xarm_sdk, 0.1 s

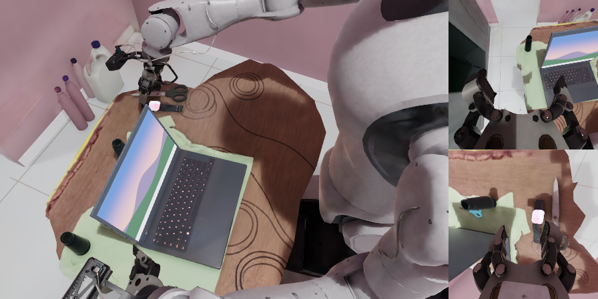R 594 -198 137, 32 20 -93, -3 -97 -22, 74. L 450 351 279, 77 -21 -60, -25 -97 2, 121. Camera 235 397 905, 9 -50 -86, -98 -18 0
right.set_servo_cartesian([593.7, -198.3, 136.8, -166.4, -17.6, -5.7])
right.set_gripper_position(521)
left.set_servo_cartesian([450.2, 350.9, 278.8, 178.3, -52.9, -13.1])
left.set_gripper_position(850)

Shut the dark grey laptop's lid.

right.set_servo_cartesian([608.4, -162.0, 175.1, -158.1, -16.2, -8.7])
right.set_gripper_position(710)
